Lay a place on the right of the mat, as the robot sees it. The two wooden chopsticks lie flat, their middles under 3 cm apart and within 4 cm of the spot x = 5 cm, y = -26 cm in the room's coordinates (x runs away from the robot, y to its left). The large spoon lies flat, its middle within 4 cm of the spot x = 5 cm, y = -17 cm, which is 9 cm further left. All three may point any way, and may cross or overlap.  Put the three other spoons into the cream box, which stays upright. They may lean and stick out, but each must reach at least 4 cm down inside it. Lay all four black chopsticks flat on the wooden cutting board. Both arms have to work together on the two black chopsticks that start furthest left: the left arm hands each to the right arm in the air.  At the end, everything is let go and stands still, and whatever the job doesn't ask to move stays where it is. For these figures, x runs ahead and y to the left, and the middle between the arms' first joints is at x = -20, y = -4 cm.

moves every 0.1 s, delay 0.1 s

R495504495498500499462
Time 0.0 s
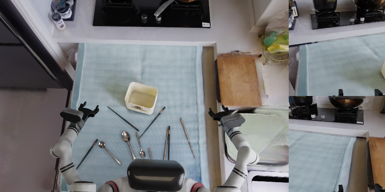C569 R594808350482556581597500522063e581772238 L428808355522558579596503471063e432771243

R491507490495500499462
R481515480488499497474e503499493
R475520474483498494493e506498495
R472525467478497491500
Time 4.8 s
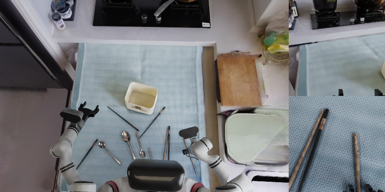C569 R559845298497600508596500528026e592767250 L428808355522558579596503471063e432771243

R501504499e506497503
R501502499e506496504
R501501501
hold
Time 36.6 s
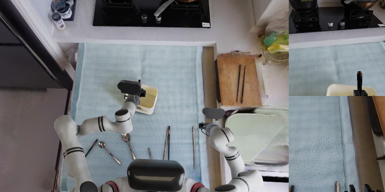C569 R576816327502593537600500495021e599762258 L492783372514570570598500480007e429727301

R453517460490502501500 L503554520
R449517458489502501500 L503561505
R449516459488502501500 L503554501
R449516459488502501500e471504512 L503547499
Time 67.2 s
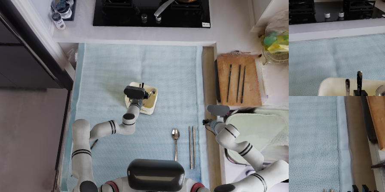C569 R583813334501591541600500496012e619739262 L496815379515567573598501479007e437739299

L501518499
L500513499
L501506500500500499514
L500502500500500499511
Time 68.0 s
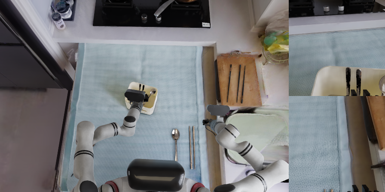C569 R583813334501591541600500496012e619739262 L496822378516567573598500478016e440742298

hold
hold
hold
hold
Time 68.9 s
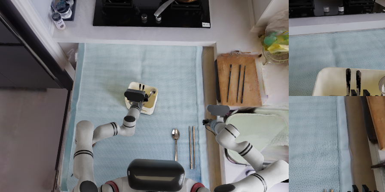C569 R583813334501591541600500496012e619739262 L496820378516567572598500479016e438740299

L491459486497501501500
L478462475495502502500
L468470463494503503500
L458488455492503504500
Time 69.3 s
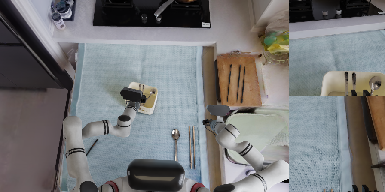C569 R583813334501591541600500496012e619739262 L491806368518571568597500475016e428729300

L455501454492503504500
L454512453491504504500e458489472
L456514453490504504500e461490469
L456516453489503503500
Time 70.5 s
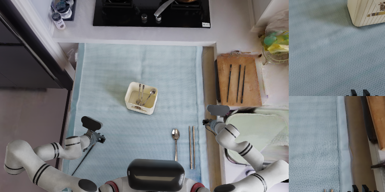C569 R583813334501591541600500496012e619739262 L439821313513595529588502453016e393706272

L459518454491504503500e492494476
L462517458493503503500e492498474
L464516458493500502500
L472513465494501501500
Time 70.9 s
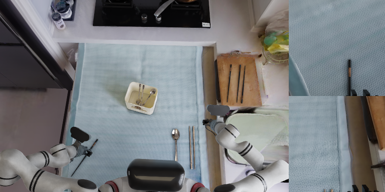C569 R583813334501591541600500496012e619739262 L422829296509598518585501448016e390703263

L476510474496500501500e496501484
L486507483e495505483
L489506484498498500500
L496503492
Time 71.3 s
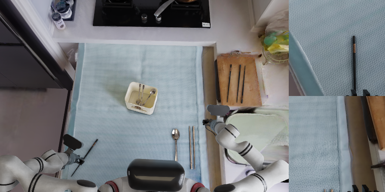C569 R583813334501591541600500496012e619739262 L413832287508599513584500446016e388702259

L499501498
hold
hold
L503506503
L506513506501501500500
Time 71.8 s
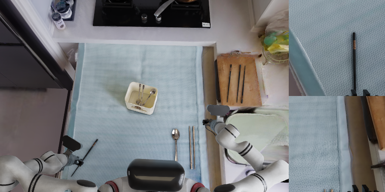C569 R583813334501591541600500496012e619739262 L412833286508599512585500447016e388703259

L507520507502502499500
L505525504502501498500
L504522501e499528487
L504518499e499525486
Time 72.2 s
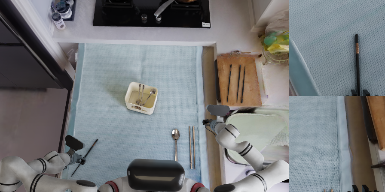C569 R583813334501591541600500496012e619739262 L413841289509598515584501445016e388711258

L502513497
L501509497
L501505499500501500493
L501503499500501500493
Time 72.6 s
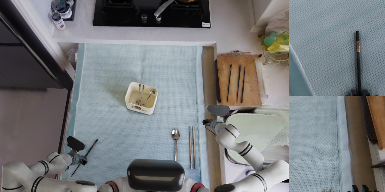C569 R583813334501591541600500496012e619739262 L414846289510598515584500446015e388718255

L501502499500500500495
L501503499e500506493
L500501500500500500492e500505493
L500499499499499500493
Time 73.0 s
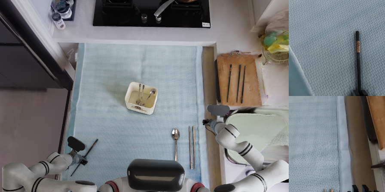C569 R583813334501591541600500496012e619739262 L414846289509598515584500445006e388719254

L500499499
L501499500
hold
hold
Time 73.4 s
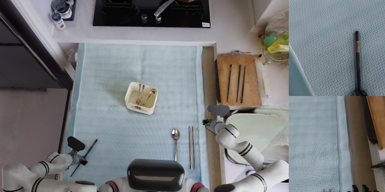C569 R583813334501591541600500496012e619739262 L414846289509599514584500446005e388719254

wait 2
L501491500
L501482500
L515473506501505500497
L529468510500508500497
L547475520501514500497
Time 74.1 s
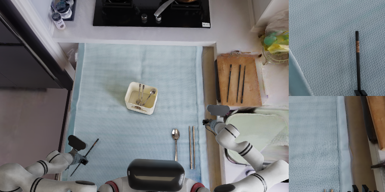C569 R583813334501591541600500496012e619739262 L419838289510599514582499443005e388715255

L553484523500517501497
R494501498501495501500 L563491524500521499497
R488502495501491501500 L563493524501522499497e518530541
R479503490503484503500 L564495521500522500497e524530543
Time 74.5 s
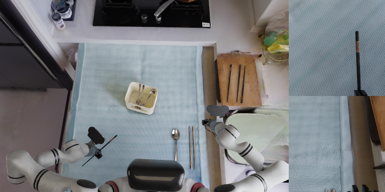C569 R582813333499591542600500501012e619739261 L441832298513599511565500424005e392718268

R472503488505477505500 L565495521500522499497
R470505485505472506514 L563495523500524499497
R469505485506469506514 L562495522500524500497
R471504486506469507510e509490484 L563495521500523500497
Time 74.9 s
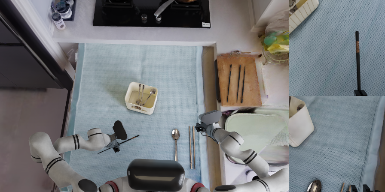C569 R569814329477587544592504539020e622737254 L466830306516599507537500407005e406727286

R472503486506469507500e506490493 L564495520500523499497e552511537
R471503487506471508500 L564495519499522499497e555510530
R470503487506470508500 L565495519499521500497
R470501489505472507500 L562495518500518500497
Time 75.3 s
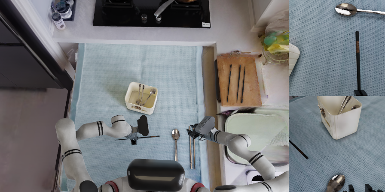C569 R557816323451580535561504579025e624735251 L491828314517599501505500400005e427731299

R468501488503474507500 L558495516500516499497
R470501488503479506500 L547496512499512500497
R472501489502483505500 L539496509499509500497
R480501492501488503500 L527498505499506500497
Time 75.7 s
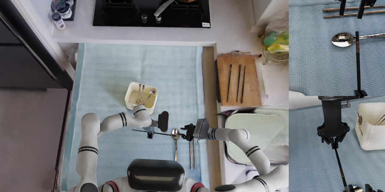C569 R545817319435574519529501596025e621739257 L512826321517599498484500401005e449730304

R486500496501493502500 L520498503500504500497
R493500498501497501500 L509499501
R497500499 L505500499
hold
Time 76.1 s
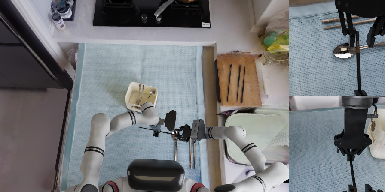C569 R541818318432572514520500598025e618742259 L518826322517599497480500402005e458730304

hold
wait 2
R495506500
R489511501
R484517501
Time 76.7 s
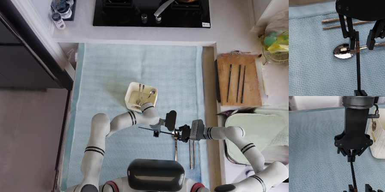C569 R539819317432572514520500598025e618743260 L519826322516599497479500402005e458730304

R482519502
R486515501
R490509502
R496504502500500500475
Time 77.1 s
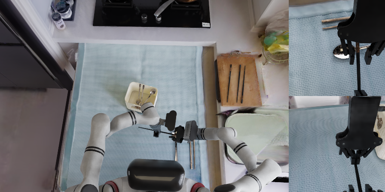C569 R533825318432572514520500598025e614747262 L519826322517599497479500402005e458730304

R499501501500500500475
R500500500500500500486
R500500500500500500495
R500500500500500500495
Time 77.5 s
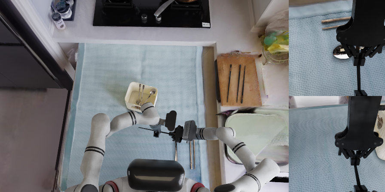C569 R532826318432572514520500598006e613748263 L519826322517599497479500402005e458730304

R500500500500500500495
L499500501500500500514
L499499501500500500514
L498492500500499500511
L498485500
R509499499 L484479502500493499500
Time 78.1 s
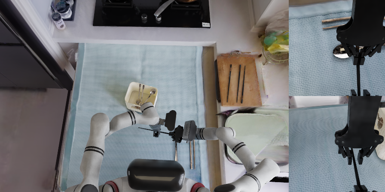C569 R532826318432572514520500598006e613747262 L518824322516599497480500402017e456729305

R518498498 L470477502501486498500
R536495501 L455485505502478498500
R549491505 L451492506502472498500
R555488517498512499495 L451498506502470498500
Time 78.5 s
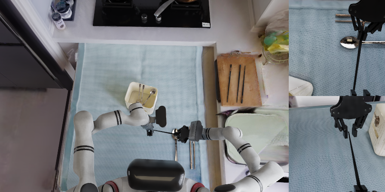C569 R542824318432572514519499598006e616745259 L507816323520598503505502400017e441725305

R553487526497522499495 L454500505502469497500e451508480
R548487532498527498495 L456502503502469497500e456511477
R543487535498530497495 L456502503503469497500
R539487535499530496495 L457501503503469497500
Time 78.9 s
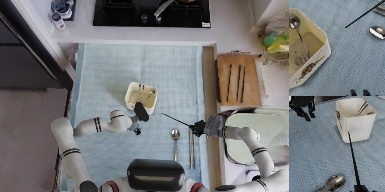C569 R562819328440573532550504586006e621740253 L489816325520597515549503413017e422727298

R538488535499530496495e509485492 L457501504502469497500
R536488534499531496495e507485499 L456501503502469498500
R535488535500530496495 L455502502502469498500
R534487535500528495495 L457502502502473498500
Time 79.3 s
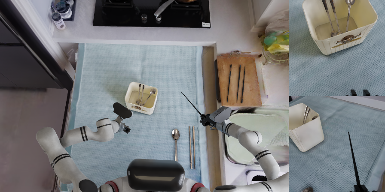C569 R577814342462577552585506552006e625734251 L472816328515595526583502445017e410729289

R535486536499529495495 L457502502502475498500e481510472
R536487537499528495495 L463501502501480498500e485509475
R536489536499528496495 L468501500501484499500
R539491537498528496495 L478501500501489500500
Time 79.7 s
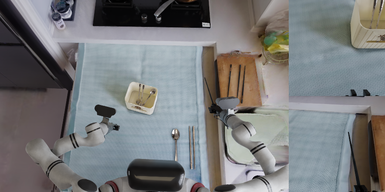C569 R593809355491580560599504510006e623734259 L456817330508594532597500475017e402732280

R540492538498526497495 L484501500500494500500
R540494537499516498495 L492500500500497499500
R540497535500506499495 L496500500
R537505530e488501516
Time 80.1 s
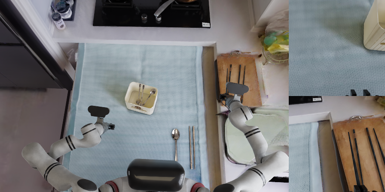C569 R611807369512581557598499480006e616735271 L451817330506594534599500483017e400732276

R531511527e485504517
R518522517
R511524513
R503524507
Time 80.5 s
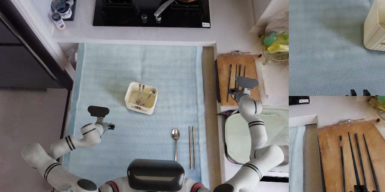C569 R624813377513581557598499479006e611736278 L451817330506594534599500483017e400732276

R499521504
R497515503
R498511501
R498505500500500500514
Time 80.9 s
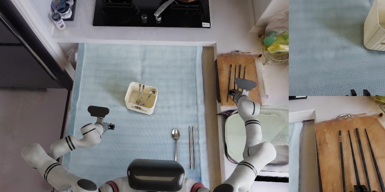C569 R625821379513581557598500479006e607739280 L451817330506594534599500483018e400732276

R499502500500500500508
R500500501500500500505
hold
hold
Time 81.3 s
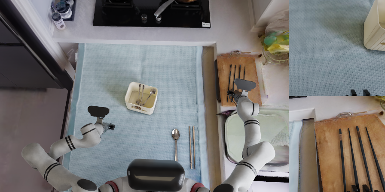C569 R625822379513581557598500478014e606739281 L451817330506594534599500483018e400732276

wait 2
R499491499
R498483498
R492479483498498499500
R483478467496497499500
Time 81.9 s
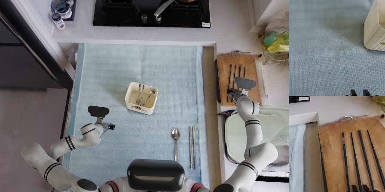C569 R621817378511581558598502479013e609738278 L451817330506594534599500483018e400732276

R474487453494495498532
R471495446493494498532
R467502443491493499521
R467502445491494499500
